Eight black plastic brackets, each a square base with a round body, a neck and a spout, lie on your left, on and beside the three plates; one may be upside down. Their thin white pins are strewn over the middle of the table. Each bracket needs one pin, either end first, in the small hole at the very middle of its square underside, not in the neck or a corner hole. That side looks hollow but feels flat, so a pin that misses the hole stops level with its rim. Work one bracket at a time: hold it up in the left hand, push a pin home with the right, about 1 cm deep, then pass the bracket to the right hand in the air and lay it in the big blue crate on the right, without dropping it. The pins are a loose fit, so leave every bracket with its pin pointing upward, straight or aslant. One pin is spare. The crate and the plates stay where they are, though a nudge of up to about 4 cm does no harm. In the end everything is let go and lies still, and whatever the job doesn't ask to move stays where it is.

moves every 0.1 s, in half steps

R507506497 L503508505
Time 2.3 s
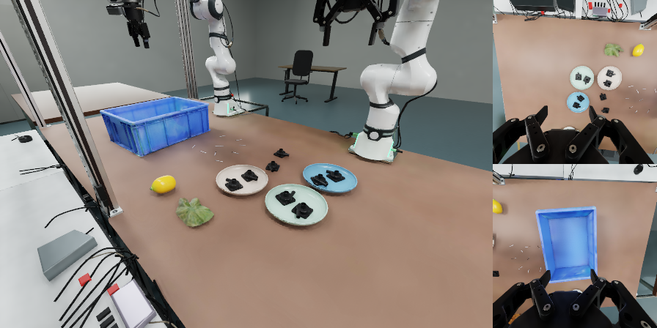C530 R374511549499599510425492566089e443458637 L554509379505600503422502562089e634458459

R514510492 L506514509500502500500
R534526484499492494500 L514534521500504500500
R552538473499486486500 L522552533500508502500
R566548463498478479493 L532566547497512504500
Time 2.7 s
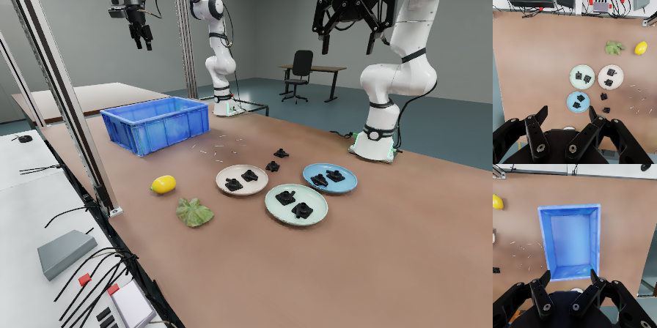C530 R378514548502599511423494563089e444458636 L555514380506600504423502563089e636458460

R569552460496474477493 L542572559497514504500
R564550463496474477493 L547570564497514506500
R562548463494474477500 L548570568499514506491
R562546463492474476500 L548570568499514506491
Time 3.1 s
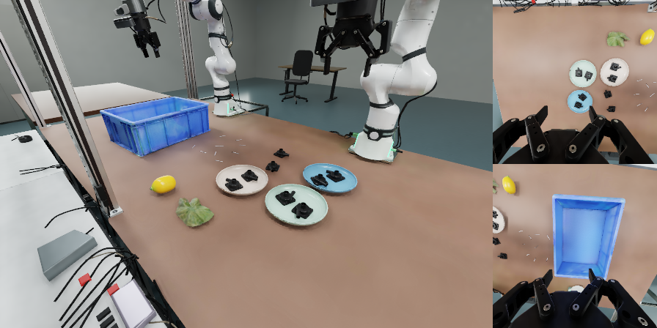C530 R386521543511599512416502554082e443459634 L559524385506600503426502567089e641456466

R564546463492472476500 L546572570499514508492
R566548461492472476492 L542574569499514508493
R566550461490472478492 L540576570499514508494
R567550460490472478492 L540576570499514508494
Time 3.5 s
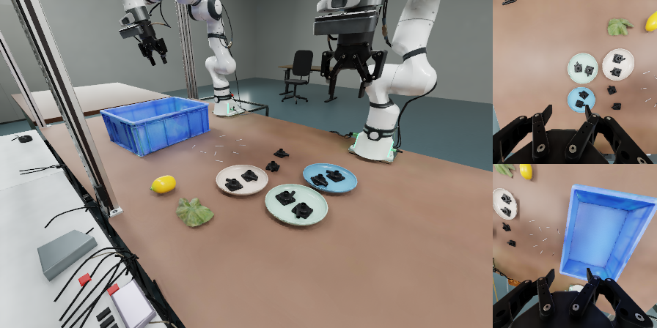C530 R396529538522597512410515541074e442460632 L566538393506600503430502572074e648455474

R569550460488472477495 L540574570499514508494
R570550460488472479500 L540574570501514508494
R570550460488472479500 L538572570501514508494
R570550460485472481500 L538572568498514510493
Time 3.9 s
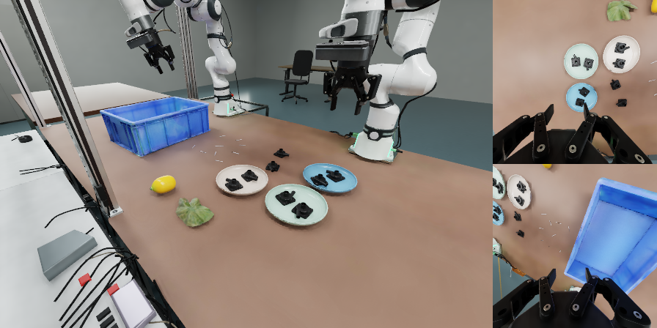C530 R406536533530595512407526527069e441461629 L572550401506600503435502576068e652455480

R573552459485472481500 L536570568498514510494
R573552459485470483500 L536570568498516510494
R553536469488480488500 L527544554499512508500
R555536469488480488491 L527544552499512508494
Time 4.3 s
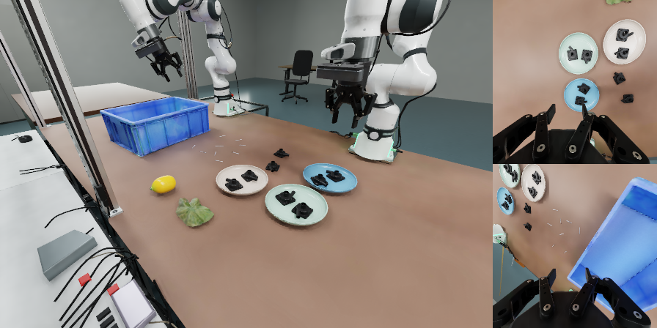C530 R415544528535593511407534513069e440462627 L577561408506600502439502579062e656455484

R557538466484478489491 L525548551498512510494
R566546461482472487492 L528560556500512510494
R575554459482470488495 L533568563500514510493
R579556458481470490495 L535570565501514508494
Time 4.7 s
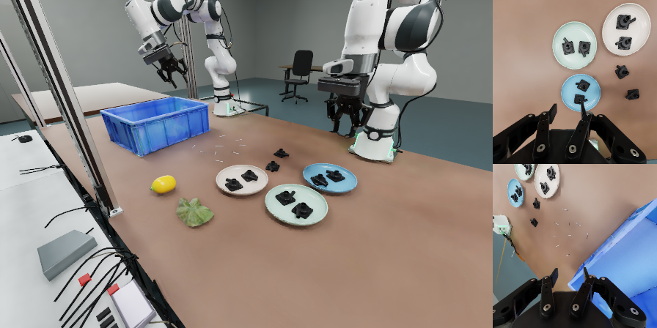C530 R424550523538592510408539497058e440462625 L581571414505600502443501582053e659455487

R579556458481470492495 L535570563498514510494
R579556458481470494495 L533568561498514510493
R577554459482470497495 L532570559498514510494
R577554459482470497495 L532570559498514510494
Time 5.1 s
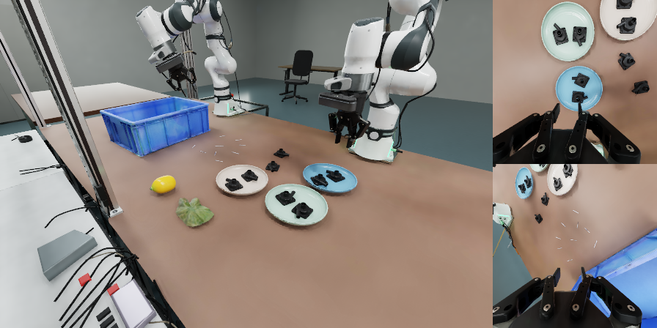C530 R435559518538592509410539480051e441464622 L586584421504600501448501586043e661456489

R577554459482468499495 L531572555498514510495
R575556459481468503495 L529572552498514510495
R570554460481468505500 L526570548501512508495
R568556462482468509495 L521566542501510508500
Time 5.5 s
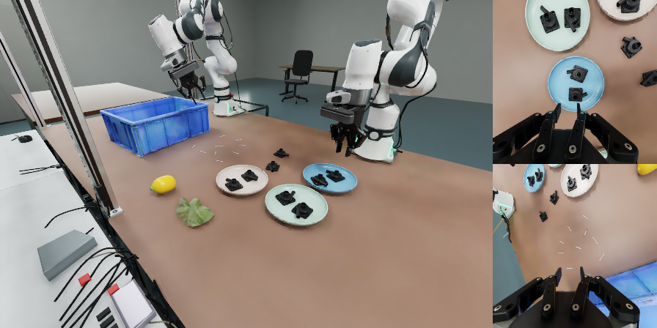C530 R447567512537593507415537463046e442465618 L591595427502600500453501588038e661456488

R564556463484466511500 L518566536501508506500
R559552466486468512500 L511562528501506504500
R560554464485468514500 L508558524
R560556462485466515500 L505554519
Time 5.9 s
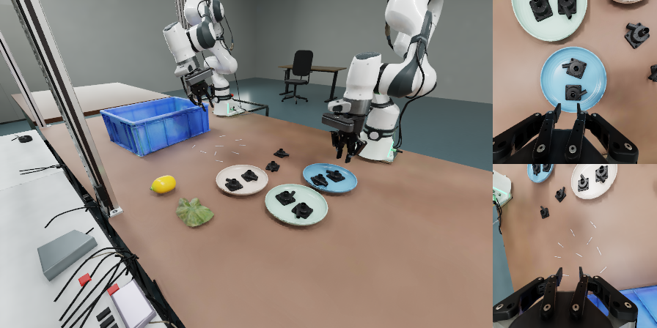C530 R457575507531595506420529448041e444467614 L595604430501600499455501589038e658455485

R555552466485470515500 L501546516
R558552464487468518492 L500536512
R560554464486466520492 L498528510
R553548467488470518492 L497520507
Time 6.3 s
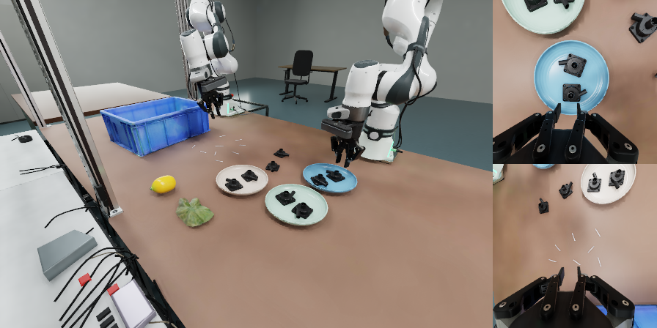C530 R464582503523597505426520436033e446470610 L595609432502600500455501589038e653455481

R558550462488468518500 L497512506
R558552460490468519500 L497506504
R550546459491472517500
R553550455490472519492
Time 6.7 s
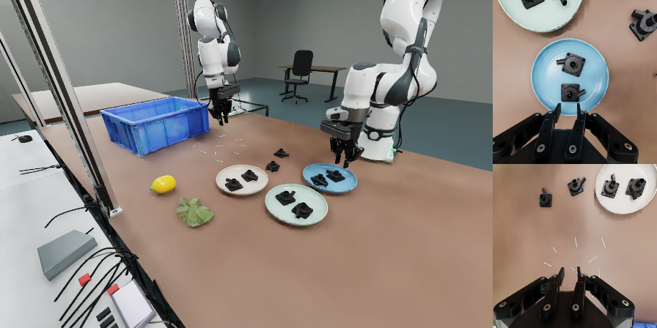C530 R475591499512599503438510422033e449474604 L595610433502600500455500590038e652455480

R554554451492472521492 Le490500512
R545550455492478521492 Le490500512
R545552457493486515500
R538548460494492509500
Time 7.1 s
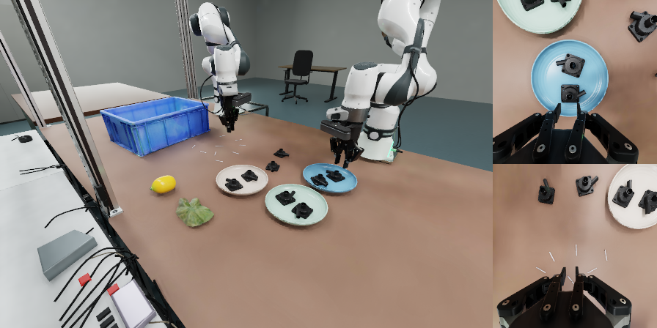C530 R483598495503600502448503415025e453479598 L595610432501600500456500590038e650455481

R527544462497496507500
R518534467497498506500
R514530470
R509526475 Le483502525
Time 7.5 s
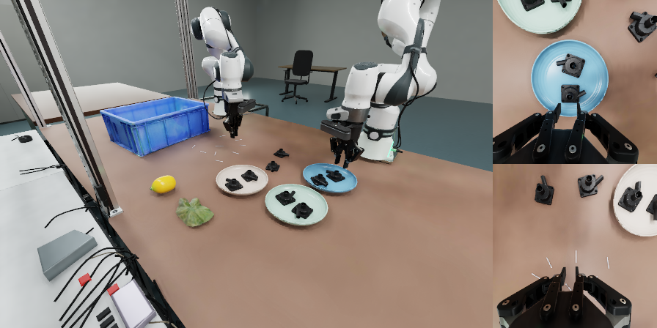C530 R486604493502600502450502413025e454483594 L595610432501600501456500590038e650455482

R506524479 Le480504533
R506520481
R506520481 L503496496
R505514483 L501494496
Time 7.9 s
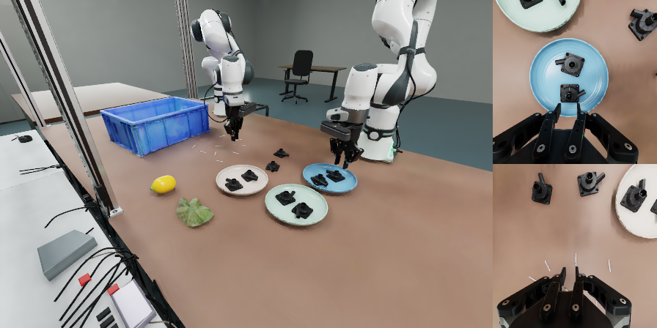C530 R487607492502600502450502413025e454485592 L595611433501600501456500590038e647455484

R503514484 L498494498
R501516484 L498494498
R501512486 L498494498
R501508486 L498494498
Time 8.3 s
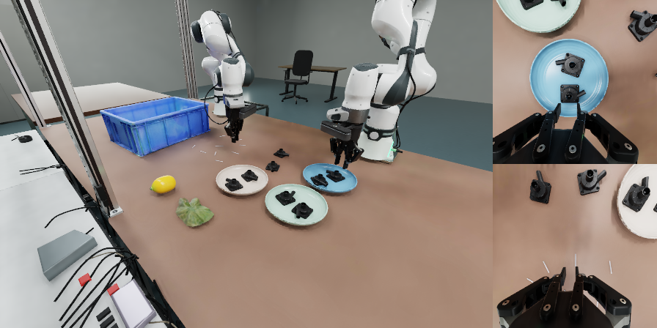C530 R487609492502600502450502413025e455486591 L595611433500600501456500590038e647455485

R501504486 L500494500
R501500486 L502496500
R501500486495502503500
R502500488 L506500503
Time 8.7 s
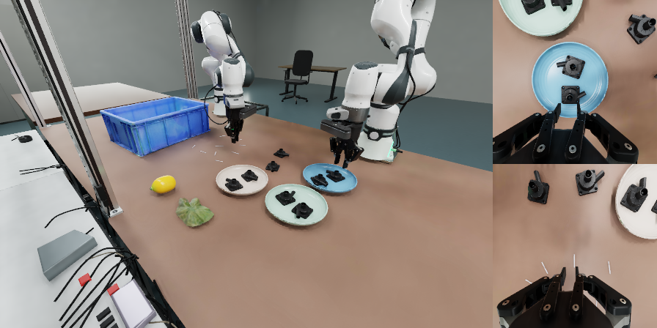C530 R487609491501600501450501414025e455486591 L594610432500600499456500590038e647455486

R501502492 L505502505
R501502496 L505502505
L503502505
L504502503
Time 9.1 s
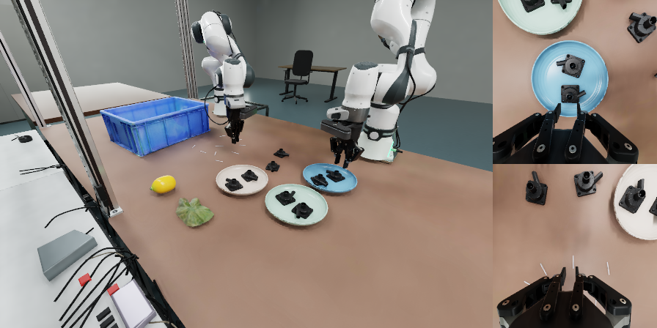C530 R487610490501600500449500414025e455487591 L595610432500600500456500590038e647455487

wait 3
R499502504e502500500
R498512510504500501500e513502498
R499526518508500499500e527504497
R499540528512500500500e544508494
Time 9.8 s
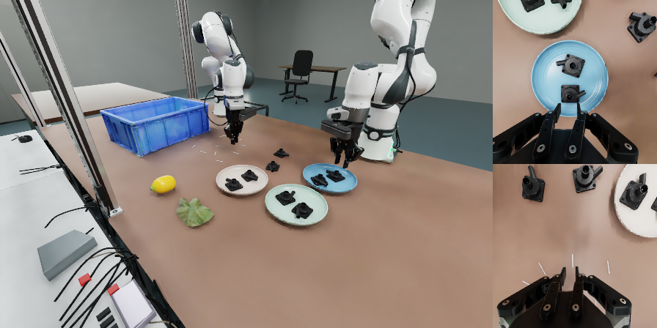C530 R486612491499600501448500414025e457487590 L595610432500600500456500590038e647455487

R502546535514500499500e560510495
R502544535514498499500e571510499
R501534529513498498500e581508503
R499518518509498498500e586506510
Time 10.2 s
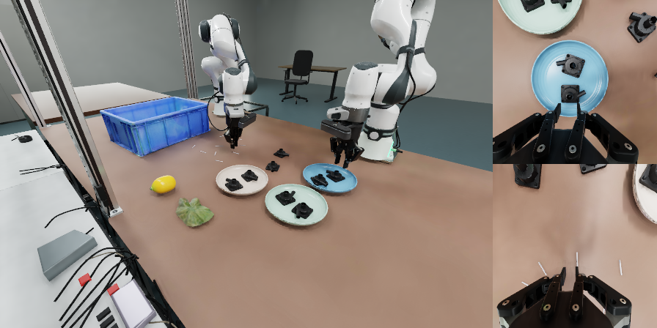C530 R485619495498600507447505415025e467489590 L595610432500600500456500590038e647455487

R501500506505498497500e588504516
R503482496499498496500e585502522
R506466487495496495500e581500525
R512456482493496495500e572498528
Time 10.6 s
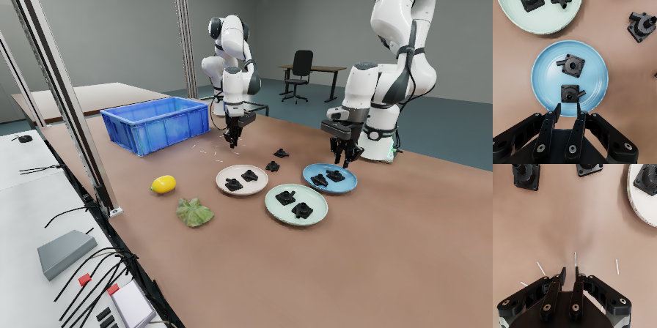C530 R485616493498600504447502415025e480489593 L595610432500600500456500590038e647455487

R514454480493496495500e560498527
R515458485493496493500e547498523
R512470490497496493500e532500516
R506486499501496494500e517502507
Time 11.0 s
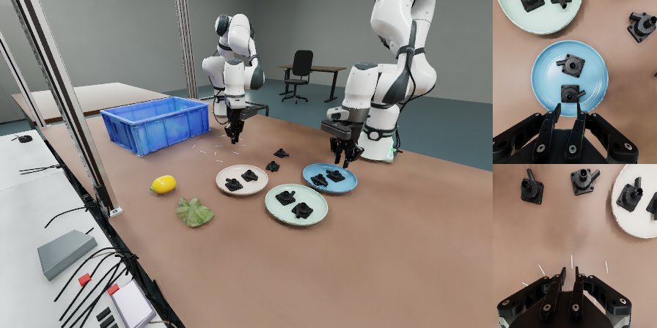C530 R487610489498600498448497415025e487488596 L595610432500600500456500590038e647455487

R503498505503496494500
R501504508505498493500
R501504508505498493500
R502504509503498493500
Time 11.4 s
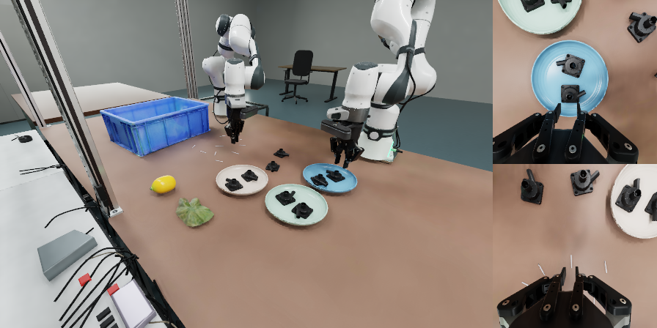C530 R487610489497600498448497415025e488488597 L595610432500600500456500590038e647455487

R502502509503498493500
R503500507503498494500
R501500506
hold
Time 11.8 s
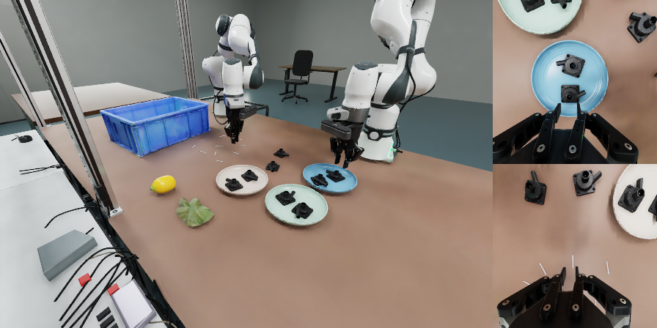C530 R487610490500600499449500414025e488489597 L595610432500600500456500590038e647455487

hold
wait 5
R498508500 L498504500
R496514501 L494508497
R492534501 L487522494
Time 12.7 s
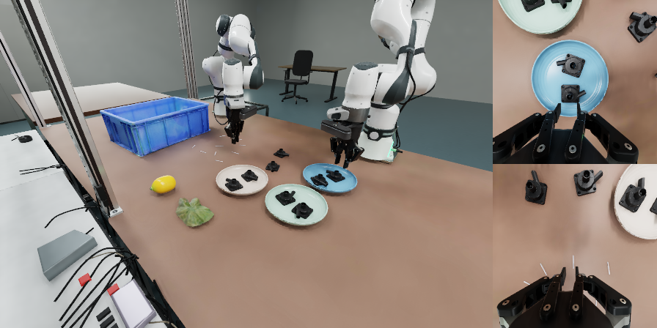C530 R487611490501600500449500414025e488489596 L595610432500600500456500590038e646455486

R488552500500504500500 L480532488
R486560497 L472542487
R485562493 L461544481
R490550490 L456538484
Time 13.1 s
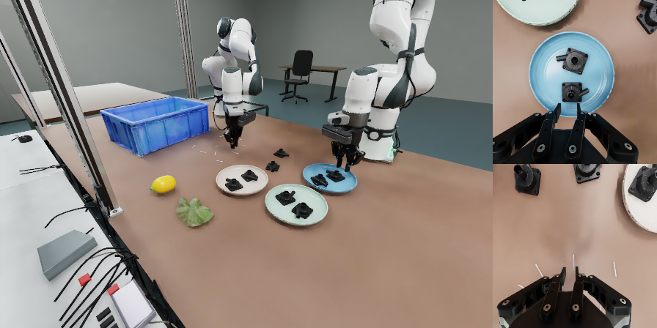C530 R485618492500600502447501415025e489492594 L597615432503600500457501590038e643455482

R496536489 L452530485501498506500
R502522488 L448518486501498506500
R505512487 L448508484501498506500
R505508487 L450504485499498506500
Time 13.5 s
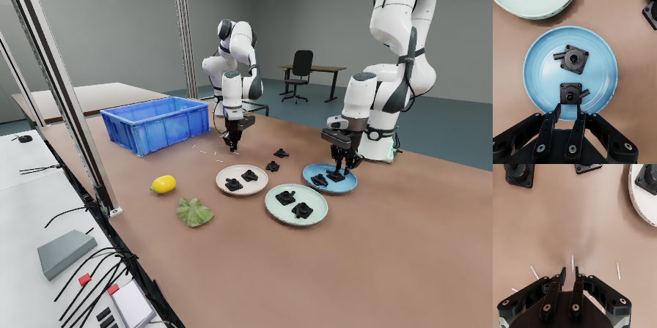C530 R485622492499600502447501415025e490494593 L597618432503600501457500590038e640455476

R505508487 L450500483499498506500
R503508486 L452500483499498506500
R502510488 L454500483499498506500
R502510488 L460502486499498506500
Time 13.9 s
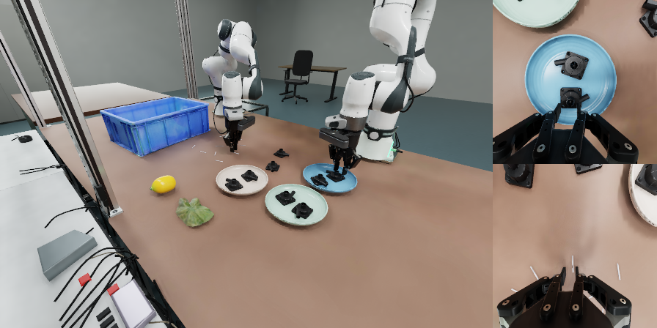C530 R485622492499600502447501415025e490495593 L594617431501600500456500590038e639455474

R502510488 L473506493
R504510489 L488506500502500502462
R505510487 L498506502502500500462
R502510490 L504500501500500500462
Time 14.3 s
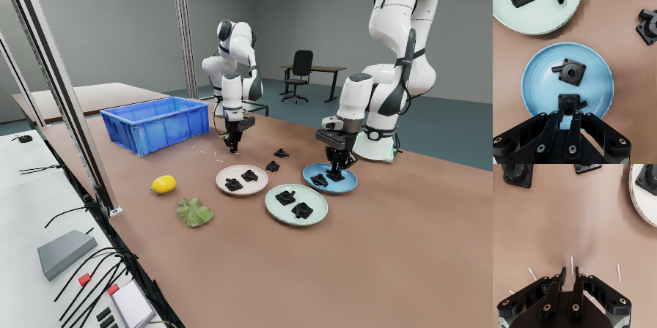C530 R485623491500600501447501415025e489495593 L591618431500600501456499590020e638456471

R502508490 L507498497498500500478
R501506492 L507490497498500500482
R501506492 L507484497498500500482
R503506493 L505476497498500500482
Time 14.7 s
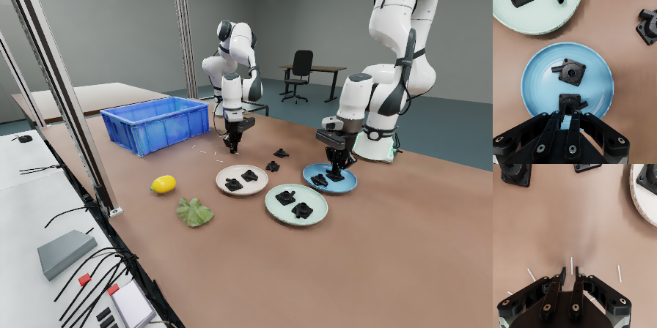C530 R485624491500600501447501415025e489495592 L591618431500600501456499590018e638456471

R503506493 L505466497
R503504493 L505456497
R501504492 L504448499
R501504492 L498426498
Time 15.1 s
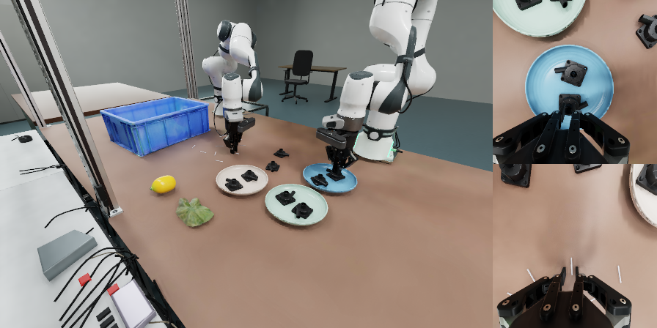C530 R485624491500600501447501415025e489496592 L590616430500600502454499589018e640456474

R501504494 L494410497
R501504496 L487394494501500514490
R500504498 L481386494505498527490
L471388503511494541490
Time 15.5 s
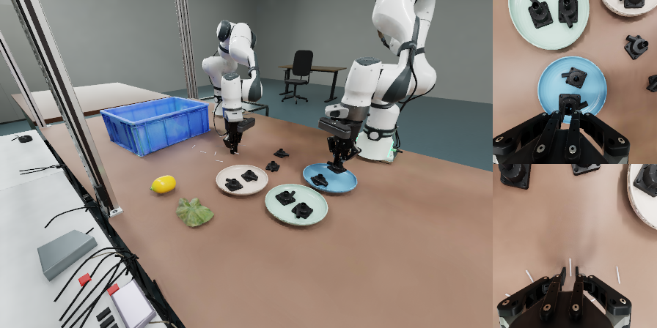C530 R485624490501600500447500415025e489496592 L588605426495600503452495588018e647455484

L461392513514492545490
R500504502 L446402529517492550490
R500504502 L436410539521492551490
R500504502 L424418549523490551490e569514543
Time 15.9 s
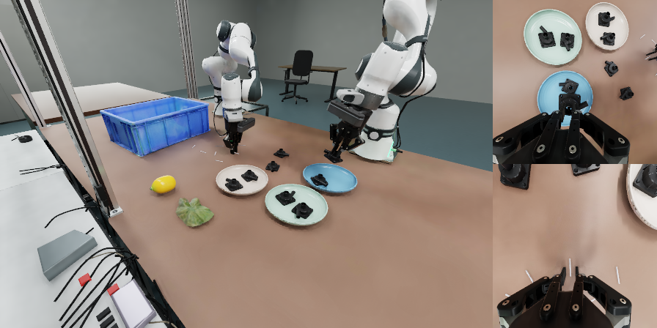C530 R485624490501600500447500415025e489496592 L583594425476597508449480583018e657456491

R500504502 L417420552525490551490e557512531
R500504502 L410422555527490550490
R500504502 L407422554529492550490
R500504502 L402424555531492551490
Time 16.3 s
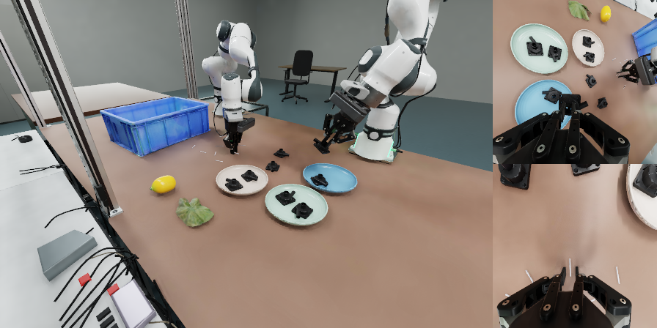C530 R485624490501600500447500415025e489496592 L573586430456588517448459575018e661456492

R500504502 L400426555533492551490
R500504502 L398430554536494547490
R500504502 L396434554538496546490
R500504502 L395440550541498544490
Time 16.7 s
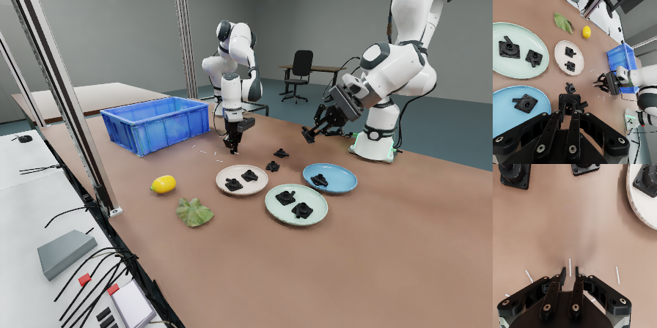C530 R485624490501600500447500415025e489496592 L562578436439574528453437563018e663456489

R500504502 L392446547541498542490
R500504502 L390452543543500541490
R500504502 L388454542544502539490
R500504502 L387456540544506539490
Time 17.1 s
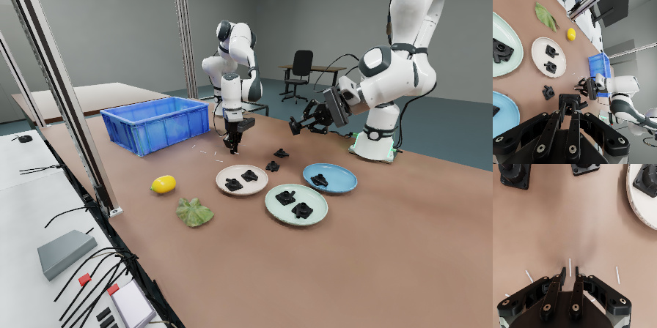C530 R485624490501600500447500415025e489496592 L548572443426553543465417543018e656455479

R500504502 L387456538544508539490
R500504502 L386456536542508538490
R500504502 L388458534542510536490
R500504502 L412466524529506530490
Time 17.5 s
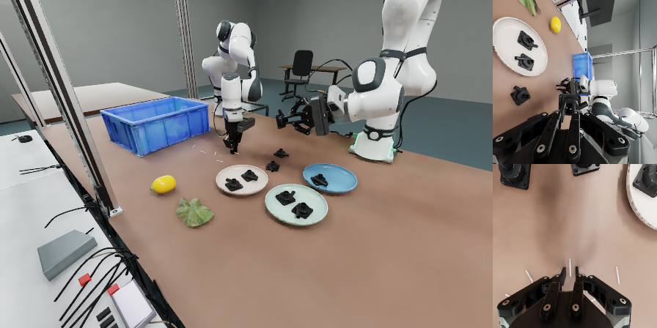C530 R485624490501600500447500415025e489496592 L537568448423534554476406525018e644455468

R500504502 L417468521525506529490
R500504502 L423464520523506529490
R500504502 L425458523521506530490
R500504502 L436460519515504527490
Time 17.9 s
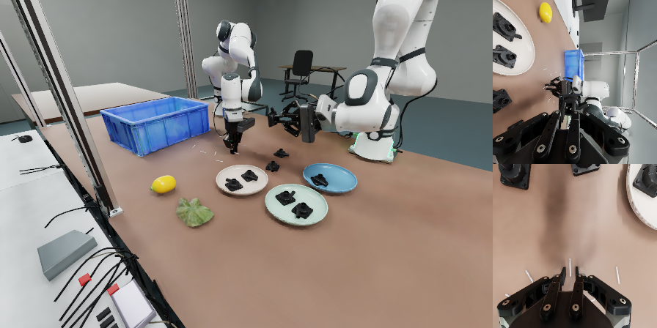C530 R485624490501600500447500415025e489496592 L529567451424519562485402512018e633459459

R500504502 L440464515514502525490
R500504502 L446462516512502523490
R500504502 L448460517510502522490
R500504502 L450460517508502522490
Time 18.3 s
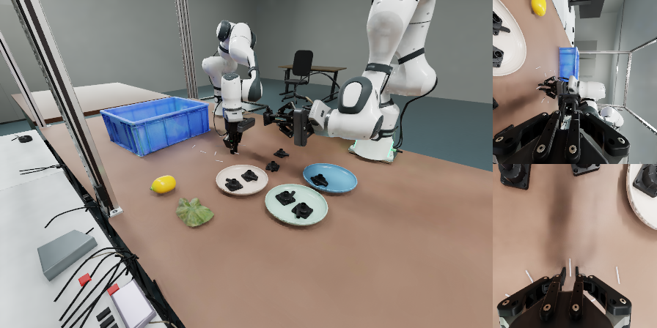C530 R485624490501600500447500415025e489496592 L525567452425512565489401505018e627461455

R500504502 L452462518508500522490
R500504502 L456462516506498521490
R500504502 L456464516506498521490
R500504502 L456462516506500521490
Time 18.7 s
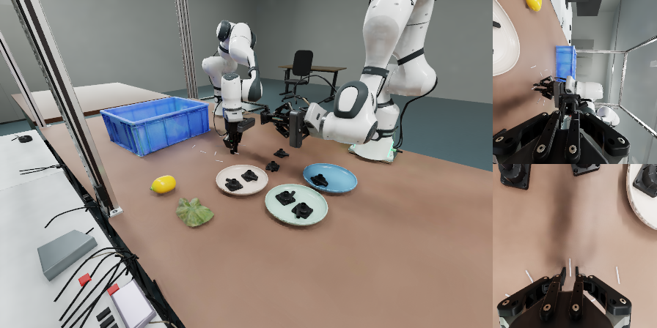C530 R485624490501600500447500415025e489496592 L522566453426507567492400501018e624463453

R500504502 L461462513505500519490
R500504502 L463464511503498519490
R500504502 L468464510501496516490
R500504502 L472464511501496516490
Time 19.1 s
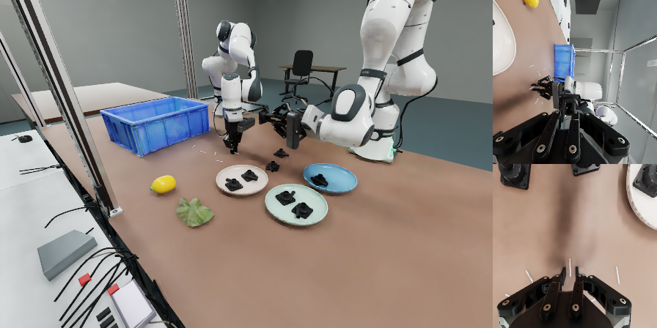C530 R485624490501600500447500415025e489496592 L521566453427505568493400500018e622464452

R500504502 L473462511499496516490
R500504502 L474462509499496516490
R500504502 L478468510499496514490
R500504502 L484478507501498508490
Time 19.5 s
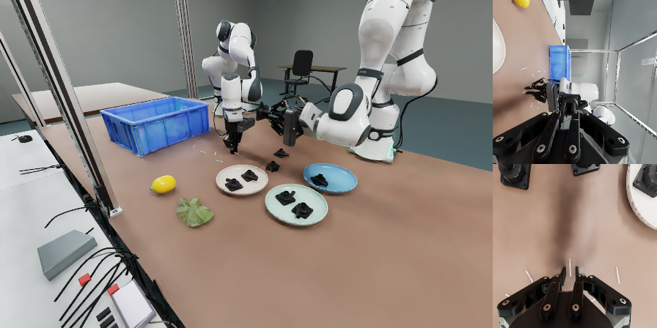C530 R485624490501600500447500415025e489496592 L518563454426501567499400499018e622464452

R500504502 L493486503
R500504502 L500492498
R500504502 L503496496
R500504502 L505496497
R500504502 L505498497
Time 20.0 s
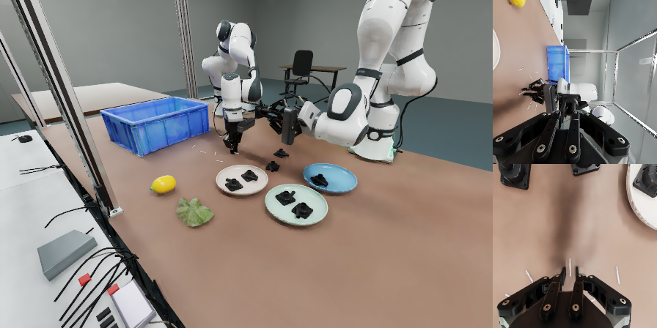C530 R485624490501600500447500415025e489496592 L517562455426500567500400499018e622464452

R500504502500500500489 L505498497
R500504502500500500489 L505498497
R499504504500500500483 L505498497
R499504504502502500493 L505498497
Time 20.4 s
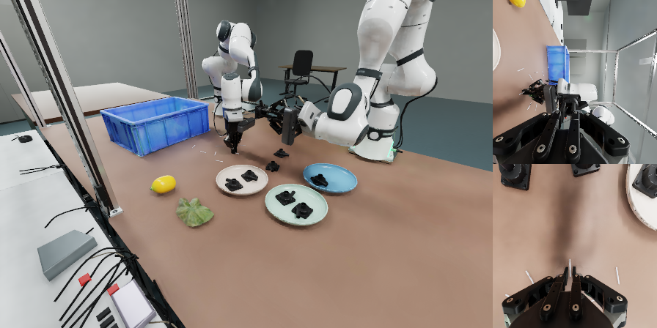C530 R485624490501600500447500415011e489496592 L517562454425500567500400499018e622464452

R499504504502502500494 L504498499
R497504504 L504498501
R497504504 L504498503
R497504504 L504498503
R497504504 L504500503
R497504504 L504500503
R497504504 L504500503
R497504504 L504500503
R497504504502502500493
R497504504502502500493
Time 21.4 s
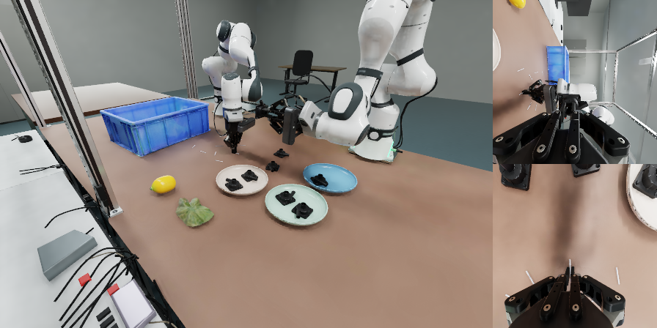C530 R485624490501600500447500415007e489496592 L518562454425499566500400499018e622464452

R497504504502502500493
R497504504
R497504504
R497504504
R497504504
R497504504
R497504504
R497504504
R497504504
R497504504
R497494504
R497484504
R497454504502506502499
R495424505502512502499
R490396508502522502499
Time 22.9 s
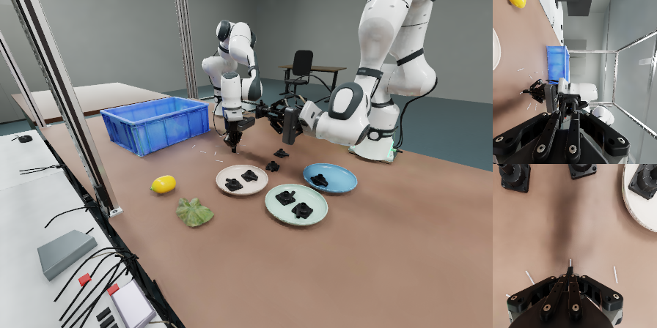C530 R485622489501600499446500416002e488495592 L518562454425499566500400499018e622464452

R485374515502532500499
R483368523504536501499
R473372534504538503499 L495502505
R466380542506540503499 L490502508
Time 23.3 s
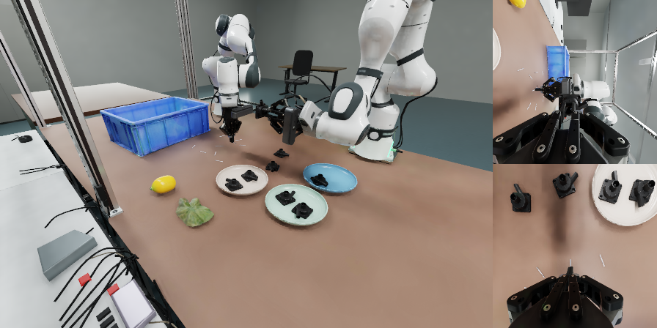C530 R483606487502600497433500426002e487488597 L518562454425499566500400499018e622464452

R461386548505540505499 L488502512
R454392552506540503499 L473502523
R449394556506540503499 L461502535
R445396557506540503499 L448502541
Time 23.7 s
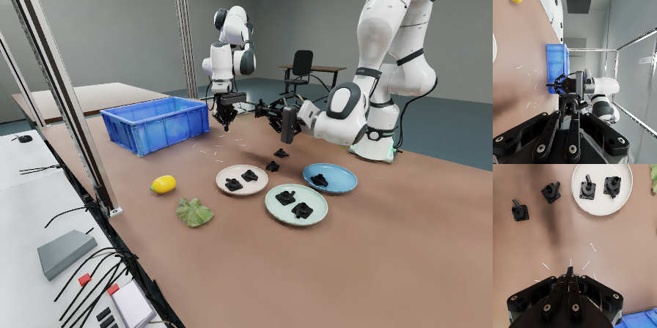C530 R477595489502600497422500438002e485482601 L517561456426499568500400499018e622464453

R442398560506540503499 L430504550
R440402560506540503499 L414504555
R442404562506540501499 L408506558498494500490
R446410559506538501499 L403510561
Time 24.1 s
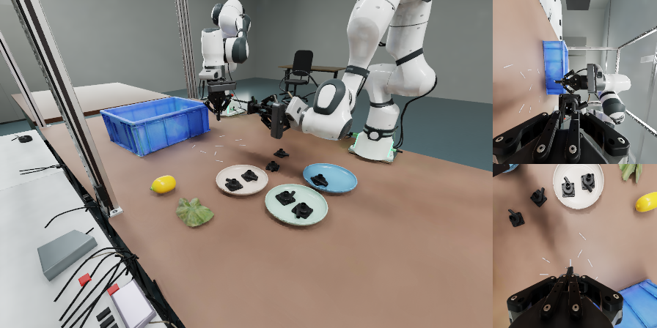C530 R467581493501600497410499456002e481475607 L509560466427499568500400500018e620464456

R451416556506536501499 L401512561
R456420553506534501499 L399516561
R471440545506524501499 L419518540
R478446541504520501499 L417522541
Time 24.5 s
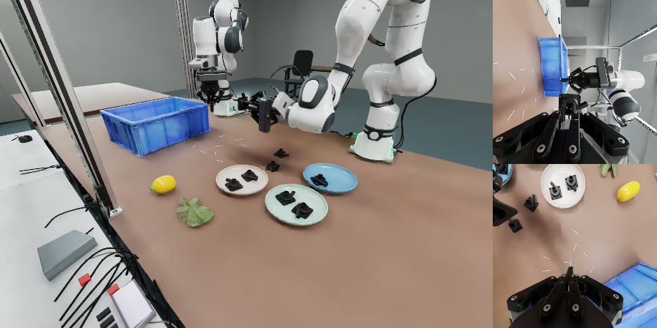C530 R461572496501600497405500468002e478471611 L499559475427500568501400501018e617465459

R483448537504520501499 L413524543
R483446536506522503499 L405524549
R490450531506516501499 L404524555
R498454524506512501499 L409524552
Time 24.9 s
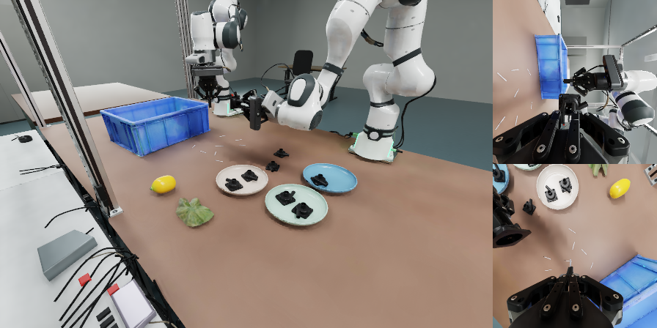C530 R459568497501600497403501475002e477469613 L491559482427500568501400501018e613466460

R501460518506508503499 L419524544
R501464516506506503499 L431524530
R501468516506506503499 L439524523502494498490
R501472514506506503499 L446522518502494498490
